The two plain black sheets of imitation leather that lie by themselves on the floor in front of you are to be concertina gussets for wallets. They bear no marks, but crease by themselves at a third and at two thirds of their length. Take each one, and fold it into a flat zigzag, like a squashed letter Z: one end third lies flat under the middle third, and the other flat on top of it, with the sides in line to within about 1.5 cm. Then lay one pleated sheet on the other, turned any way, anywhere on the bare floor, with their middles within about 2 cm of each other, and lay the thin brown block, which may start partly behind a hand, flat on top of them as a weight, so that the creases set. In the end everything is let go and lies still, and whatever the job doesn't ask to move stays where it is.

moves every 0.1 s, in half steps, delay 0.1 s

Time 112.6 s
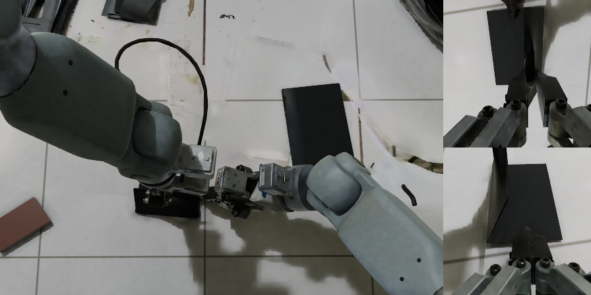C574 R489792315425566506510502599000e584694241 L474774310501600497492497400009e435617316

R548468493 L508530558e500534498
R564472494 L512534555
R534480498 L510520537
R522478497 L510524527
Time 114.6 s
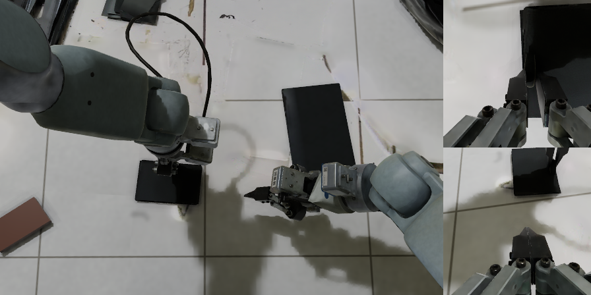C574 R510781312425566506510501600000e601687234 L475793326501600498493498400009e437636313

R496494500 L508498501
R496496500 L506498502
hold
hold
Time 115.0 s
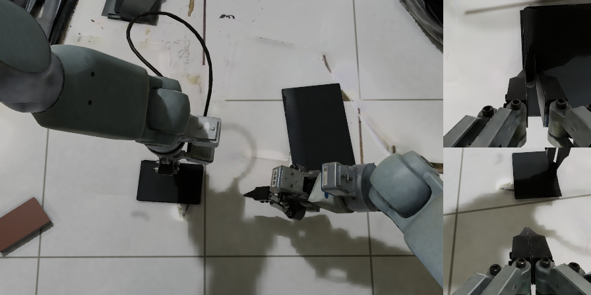C574 R509781312425565506510501600000e601687235 L476793326501600498493498400009e437636313

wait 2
R514494525501496488514 L500500500502500500518
R529486550504494476508 L500500500502500500518
R521480551507496482506 L500500500500500500515
R517486545505496484506 L510474495499498492500
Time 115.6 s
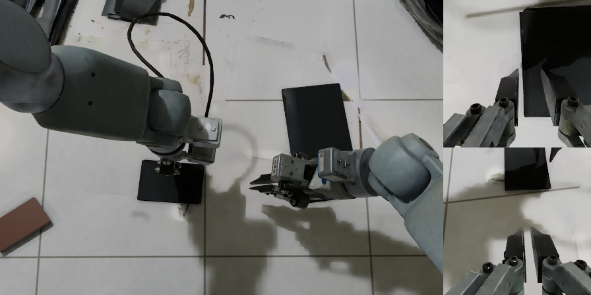C574 R513779318431572506508499600008e602685239 L476793326502600499493499400023e436635313

R527496542503496478507 L524446492501496482500
R521488551505496482505 L524444492501496482500e440466496
R520490553507494480509 L533460486501496478492e441486488
R528496558506494474508 L547470479500494470492
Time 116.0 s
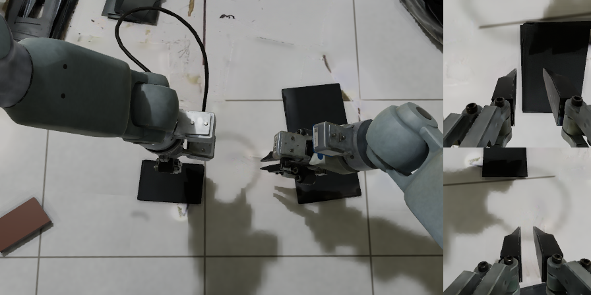C574 R518777327442581506505496600014e602683246 L480785325513599499495500400025e428631313

R521494549505498482505 L533480484501494478493
R521496549505498482506 L535486484501494480490
R532504552502496474505 L551484481500494472492
R521496551503496480500 L537490480499496478495
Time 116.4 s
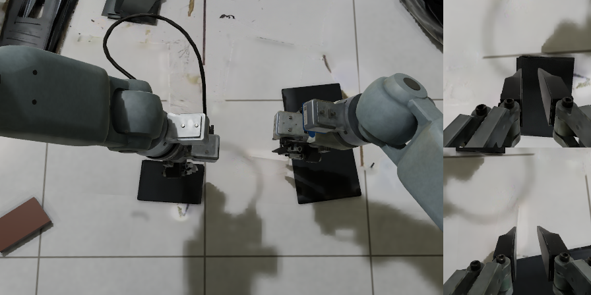C574 R524777336456590507501493600023e600681254 L489781322530595501499501400014e420631310

R524498555505496482500 L533494480499494480495
R534510556504496476500 L549492479500494474495
R528506552505498480500 L539496477499494478500
R526506554505496480500 L539500477499494480495e477534480
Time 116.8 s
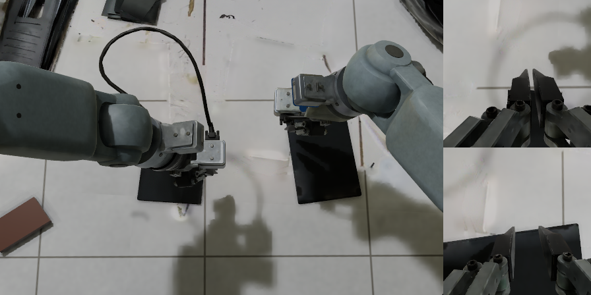C574 R529777349471595509497490599025e595679265 L498779318547588501503500400003e414636307

R536514558502496476500 L549498481500494476500e476542476
R528508554503498480500 L543500479501494478500
R532512554505498480500 L545502481501492478500
R534520552505496478500 L549502481500492476500
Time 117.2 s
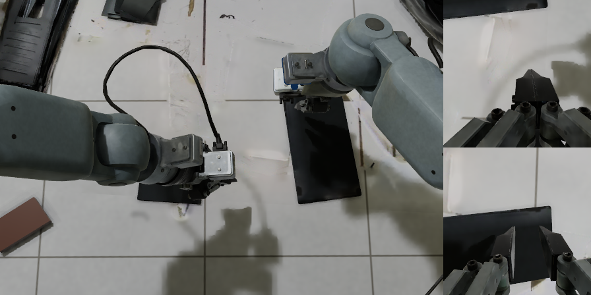C574 R535779358484598510493488599025e590676273 L507778315560580504506500400000e411642303

R527518548503496482500 L543506479499494478500
R523520539501498488500 L535506484499496484500
R522524529501500490500 L527506490501496488500
R517524519501500492500 L525504490501496490500
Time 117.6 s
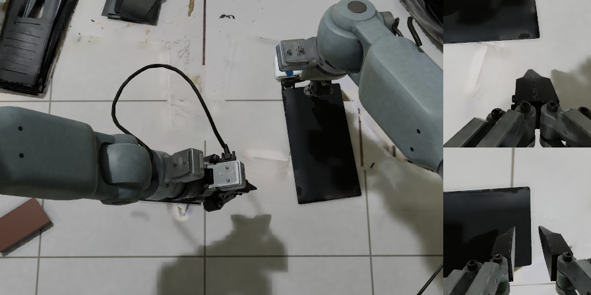C574 R539782366494599512490487599025e583674280 L515778311570571506510498400000e412648301

R511518515 L517506491499498492500
R509514513 L516502493499498492500e497520488
R509510513502500496500 L512502497502498494500e495518488
R507510512 L512502495
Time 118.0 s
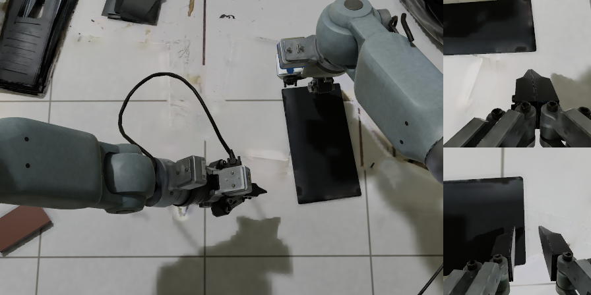C574 R541786369497599513489487599025e578674282 L519779310574566507511498401000e412652299

R505510510 L510502495500498496500
R507510510500500496500 L512500497500498494500
R507508510 L510504495
R500504506 L506502498
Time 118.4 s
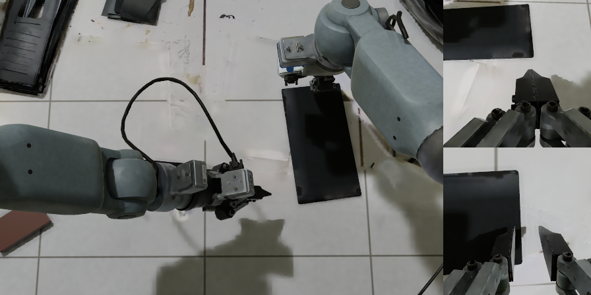C574 R542788371498599513489487599025e575673284 L521779309576564507512498401000e412654298

R504502504
hold
hold
hold
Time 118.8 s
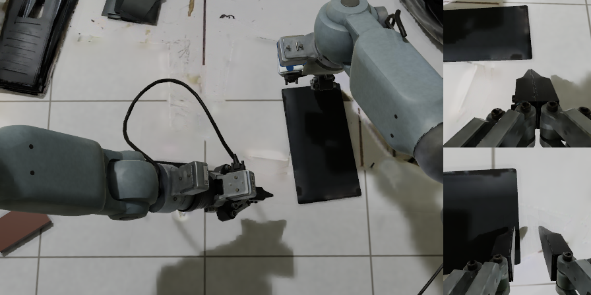C574 R543788371499599513489487599025e574673284 L522779308577564507511498401000e413655298

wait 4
R498504496
R497506492498500498500
R497510486
R497510486496502498500
R499514490
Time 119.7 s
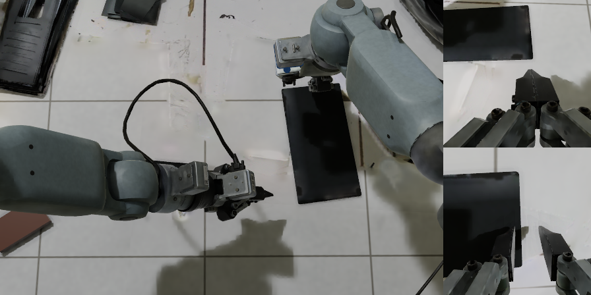C574 R542789370500599512489488599025e573673284 L522779309577564508512498401000e413655298

R500514496
R502512498
R504512498
R500514498
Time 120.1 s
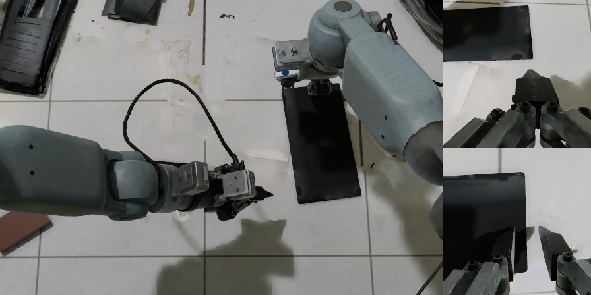C574 R542792370500599511489489599025e571674285 L522779309577564508512498401000e413655298

R500512498
R500500500
hold
hold
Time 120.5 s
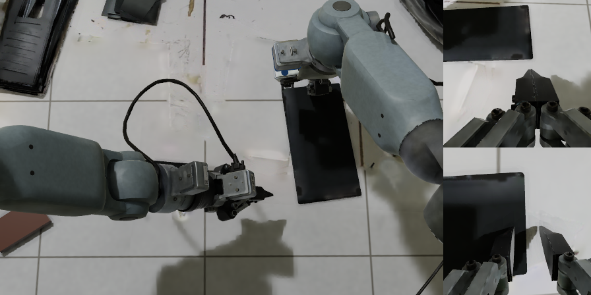C574 R542792370500599511489489599026e570674285 L522779309577564508512498401000e413655298

R502502498
R504502498500500500474
R502502498500500500474
R502502500500500500485
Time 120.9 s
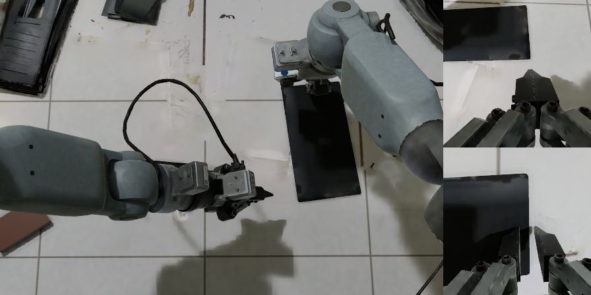C574 R542792370500599511489489599012e570674285 L522779309577564508512498401000e413655298

R500500500500500500492
R498500500500500500492
R498500500500500500492
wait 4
R500470494
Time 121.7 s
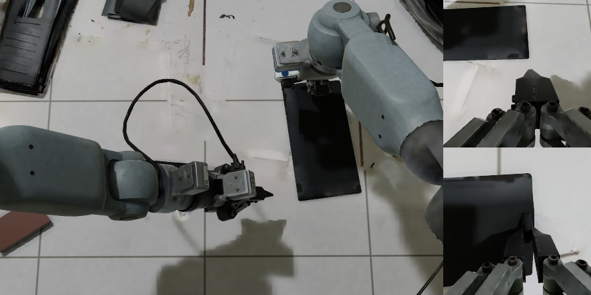C574 R542792370500599511489489599009e571674285 L522779309577564508512498401000e413655298

R501440488 L500500498
R499426490
R492452495
R493452486 L498502498
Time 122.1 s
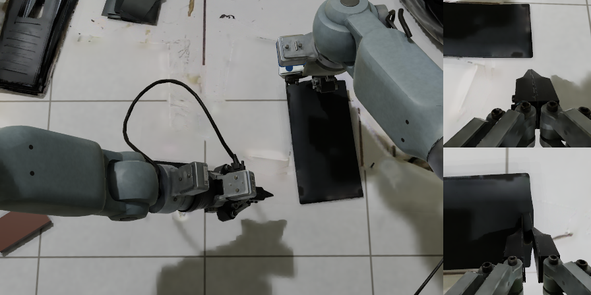C574 R542781368501599511490489599009e582672282 L522779308577564508512498401000e413655298

R500442474
R504432472504498502492 L498502498500500498500
R497454482
R498460472 L496502498
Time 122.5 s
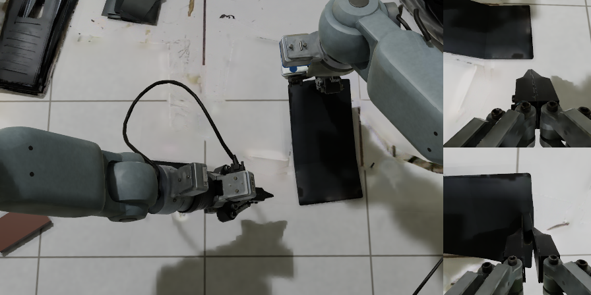C574 R543771363500599512489488599009e592671278 L522779308577563508512498401000e413655297

R501452460504500500492
R505444454
R498462468
R498470464
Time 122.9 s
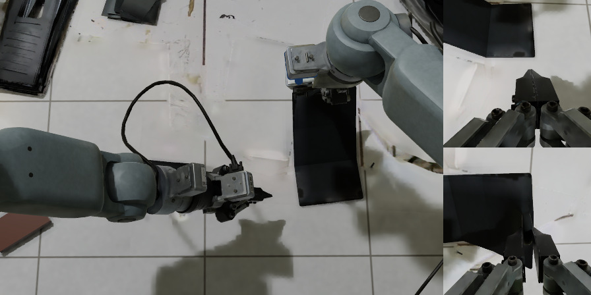C574 R544762355500599513490487599009e600670272 L522779308577563508512498401000e412655297

R505468448504500502492e539506453 L500500496
R508464435e544506443
R499476454 L498500498
R499484456
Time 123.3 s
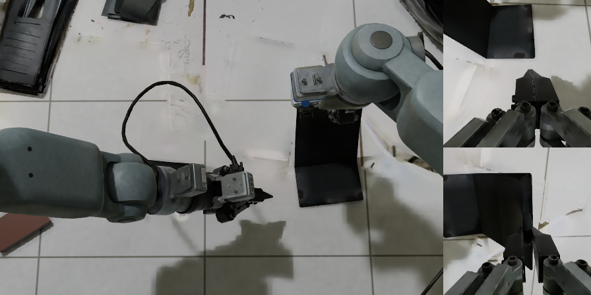C574 R545756345499599515490485598009e607670265 L522779308577563508512498401000e412655297

R506488441504500500492 L498502498
R511490427 L498502496
R503492450 L498502496
R503500452e513512455
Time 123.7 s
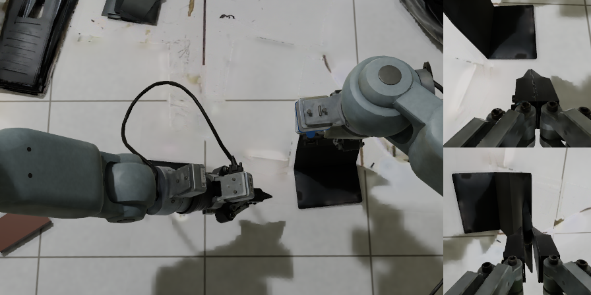C574 R546755334500599516490484598009e612669258 L522779308577563508512498401000e412655297

R506506439e514516443
R507512419 L496502498
R505504452
R503512452496500502492
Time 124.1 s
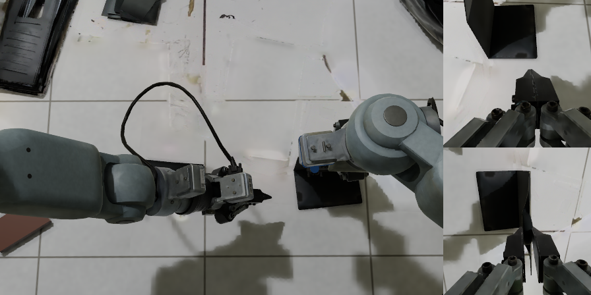C574 R547756321500599516490484598009e615672247 L521779307577563508512498401000e412655297

R509520447 L500500498
R511530431
R507520453498500500492
R505526460494500500492
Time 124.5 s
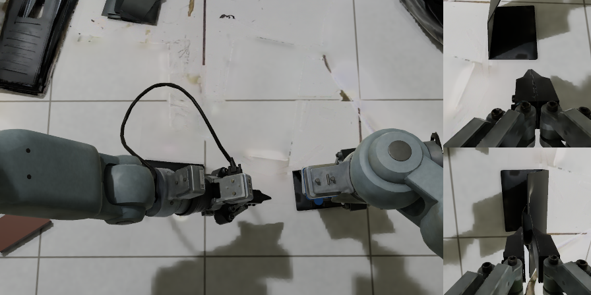C574 R548761311499599514490486598009e616674238 L521779307577563508512498401000e412655297

R507538457494500498492e487522457 L498500498
R510550441492502499492e484526443
R503534456494502500492
R508534465494500498492 L528508502
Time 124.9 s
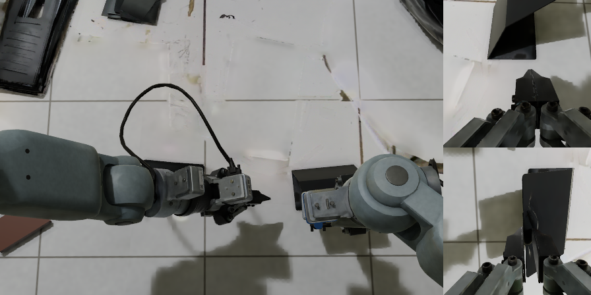C574 R549768303499599510490490599009e614677232 L521779307577563508512498401000e413656297

R507544461494500498492 L557514506
R508556445490500499492e477524455 L575516509
R503536460492500501492e475524458 L547508513
R504540466490502501492 L535522514e527532490
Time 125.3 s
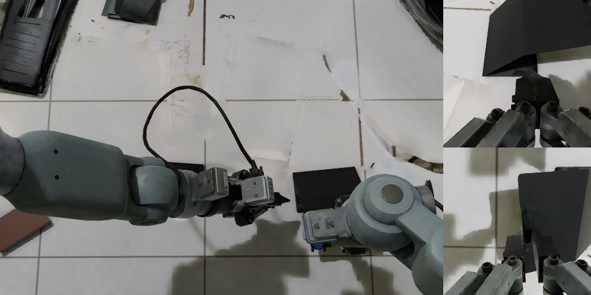C574 R550776295500600506489494599009e612679226 L531782307577563507511497401000e420660298

R508550469490502499492 L539540513e539544483
R509562459488502497492 L555546510
R506542470492500499492e472520476 L535530510
R495518480e474518474 L523526517
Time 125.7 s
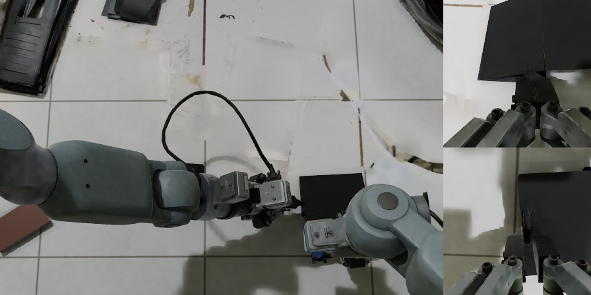C574 R552786289502600499490501599009e608682223 L538791307577564506511497401000e428667295

R489504489 L519532519
R503470508 L509526507
R501440516 L500510506e497516484
R499450516e502498498 L499502508e491510487
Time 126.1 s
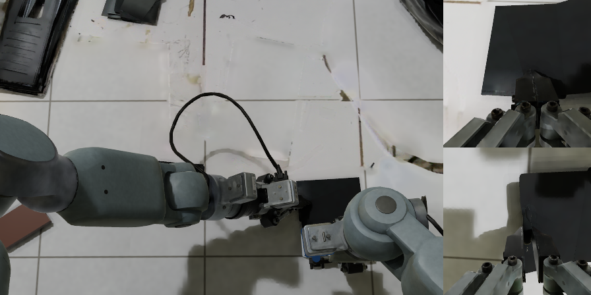C574 R551783288501600498490502599009e606684221 L541794308578563507511498401000e432671293

R498462530e491508509 L497502508
R495460542 L495504508
R493460547 L495504508
R492472557 L495504508
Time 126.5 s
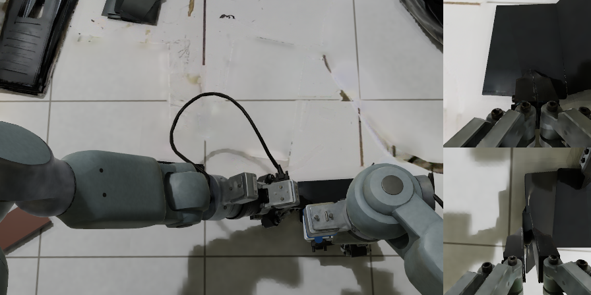C574 R551775294501600498490503599009e606684224 L542794308578563507511497401000e431672292

R490482565 L495504508
R490484565 L494502506
R490496565 L478492505
R489506569 L462482503
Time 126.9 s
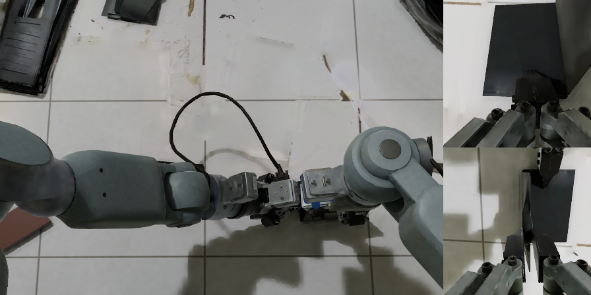C574 R549772307501600498490502599009e602686234 L540794308577563507512497401000e429671292

R494510567 L462476501e452484497
R502520556 L455476493e445484492
R499530552e481498549 L447470493
R497534550e481496549 L441470492
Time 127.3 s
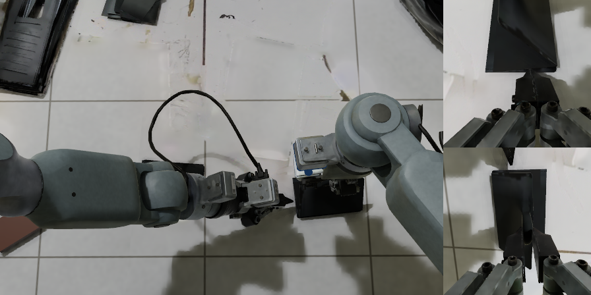C574 R547776319500600498490502599009e597688243 L529790308577564508512498401000e420668291

R504520532 L468478498
R501528520 L476480494
R501538520 L475474492
R499540518 L466476496
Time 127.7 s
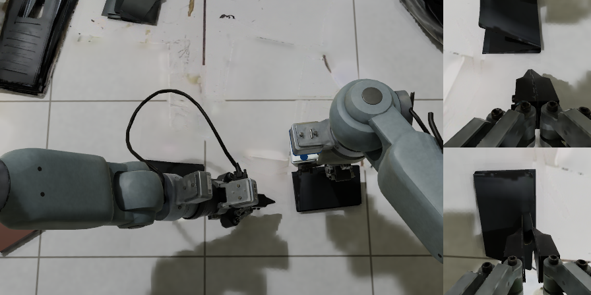C574 R547781325501600498489502599009e594688248 L522787307577563508512497401000e413664291

R501532516 L476478496
R503516508e499494516 L492484497
R502514504e503494512 L496490498e487498493
R506516504 L496490498e487500493
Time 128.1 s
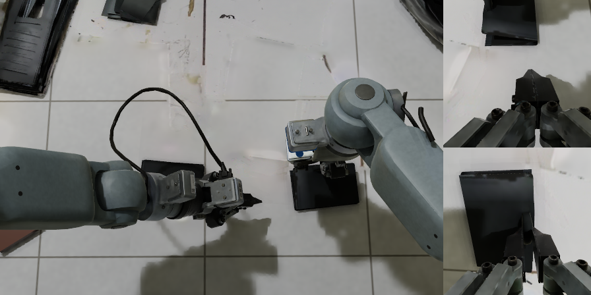C574 R546786327500600498490502599009e591688251 L517784306577564508512498401000e407661290

R504518500 L496490500
R500516500 L500488500
R500514500 L502488500
R500514500 L500488504
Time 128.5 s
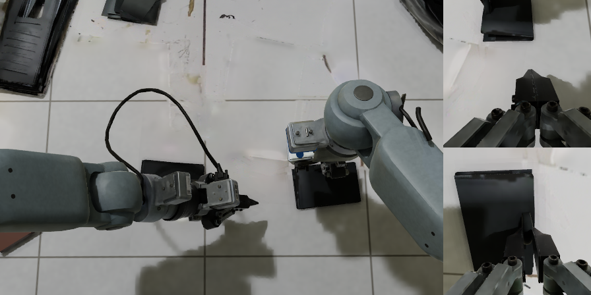C574 R547790328501600498490502599009e590688251 L515783306577564508512497401000e405661289

R500514500 L500490504
R500512498 L500490504
R500506498 L502492502
L504494502
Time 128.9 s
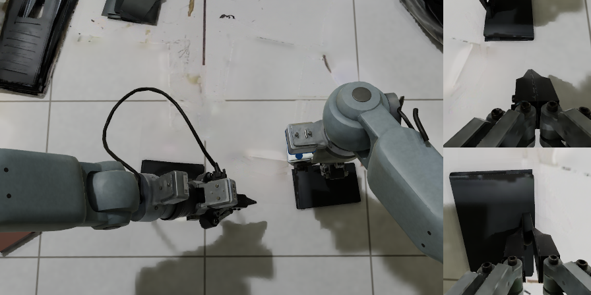C574 R547791328501600498490502599009e589689252 L515782306577563508512497401000e405660289

L504494502
L504494502
L504496502
hold
hold
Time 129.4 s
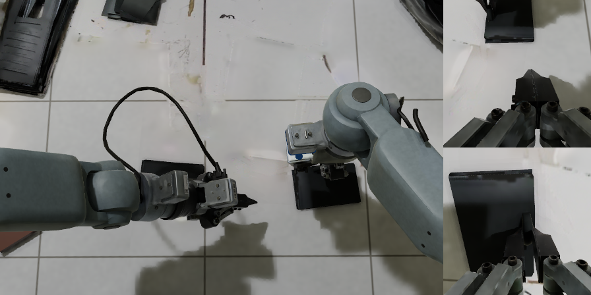C574 R547792328501600498490502599009e589689252 L515782306577563508512497401000e404659289

R500500500500500500518 L472494500498498502514
R500500500500500500518 L442488498497494508510
R500500500500500500514 L426488497497492510508
R502490496500500500518 L431488489497492510511
R501480492500500500515 L431490487495492510510
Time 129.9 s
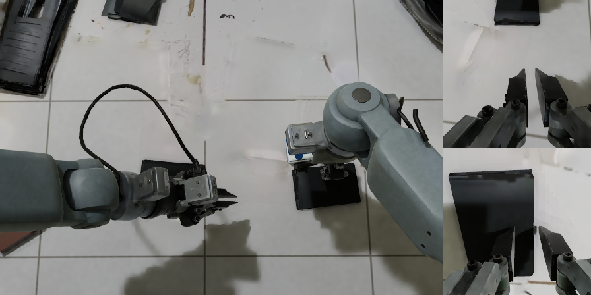C574 R546791327501600498490502599027e590689251 L504780306573567510516497401011e397654287

R503476492500500500510 L431490489495492510508e452472469
R503484486500502500533 L431492489495492510513e454476465
R505490480502504498531 L433490490495492510511
R506494476500504498521 L435492490497492510508
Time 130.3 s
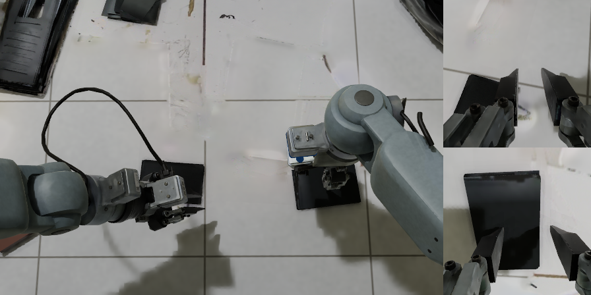C574 R547788325501600498491502600057e592688249 L489778305567573512523495403025e388648281

R505498480500502500534 L433492492497492508513
R507500484500502500530 L427498487495492510511
R507502484500502500521 L427498489495492512508
R505500492502500500505 L431498489495494510512e468478464
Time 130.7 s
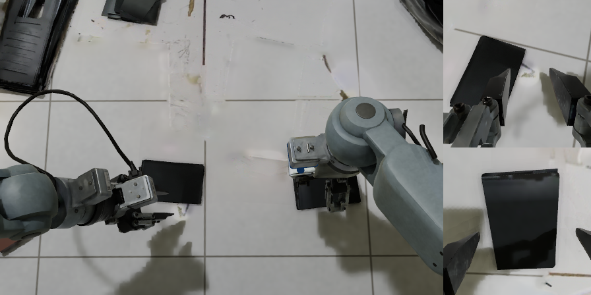C574 R547788320501600498492502600096e594688246 L475777304560578514529495404038e381642276

L431500487495492510511e469480460
R504498504 L429500493497490510508
R504498504 L433500492497492510510
R504498504 L429502493497492510508
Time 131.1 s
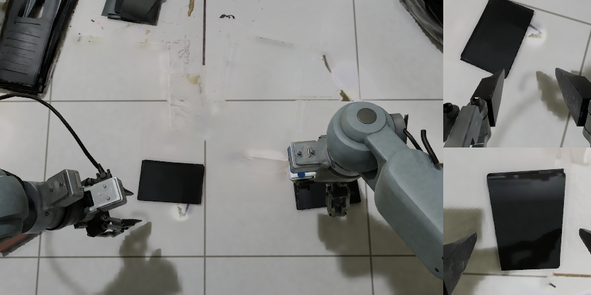C574 R547788319501600498492502600099e594688245 L461776303553583515535494406050e375637269

R504498504 L429502491495492510506
R502498504 L427506487495492510509
L427508491495492510508
L427510487495492512505
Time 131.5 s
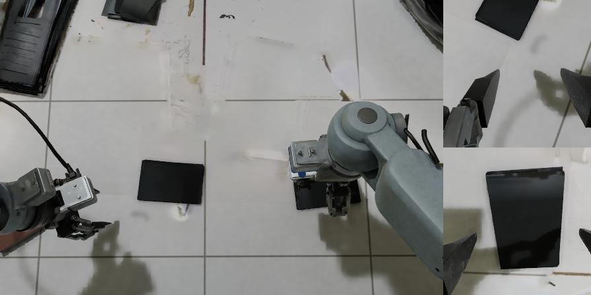C574 R548788320501600498492502600099e594688245 L445777302546588515541494409062e371633263

L423512491495492512509e486490469
L425512489495492512508e486492467
L426512495497490510506
L429512493497492510509
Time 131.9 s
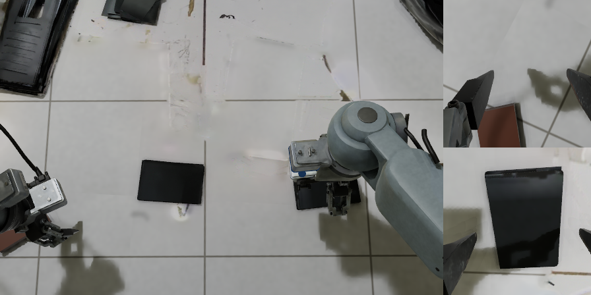C574 R548788320501600498492502600099e594688245 L432778300538591514546495411070e369631259

L425514493497492510508
L431514493497492510506
L453512491497494508500
L463512488496496506508
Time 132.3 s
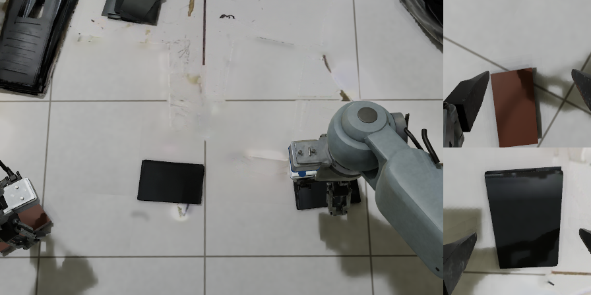C574 R548788320501600498492502600099e594688245 L419780301531594515551497414078e367629256

L465512488496496504507
L461512487496496506505
L467510486496496506500
L473510488
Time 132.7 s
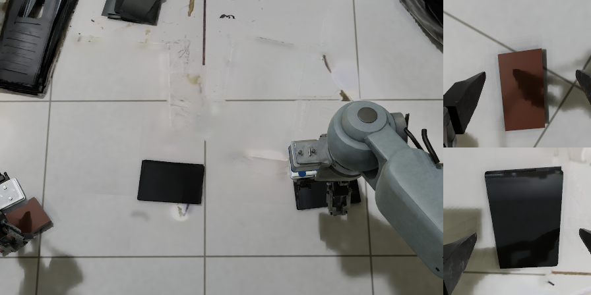C574 R548788320501600498492502600099e594688245 L412782300528595514553497415084e367629256

L477508489
L479508489498498502500
L481508489498498504500
L481508489
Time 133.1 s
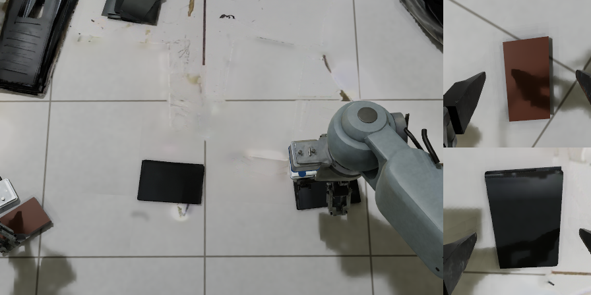C574 R548788320501600498492502600099e594688245 L409782300526595515554498416084e367629255

L481508489496498502500
L485506489
L491504491
L495504490
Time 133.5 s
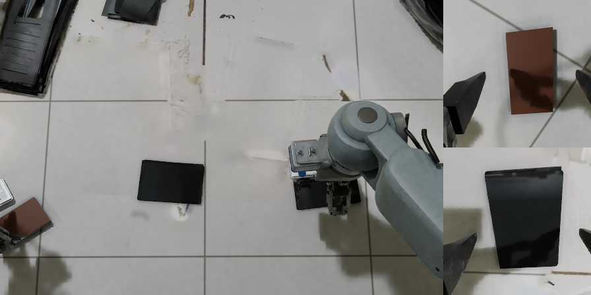C574 R548788320501600498492502600099e594688245 L407783300525596514555498416084e367629255

L495504490
L495504490
L498502494
L498502496
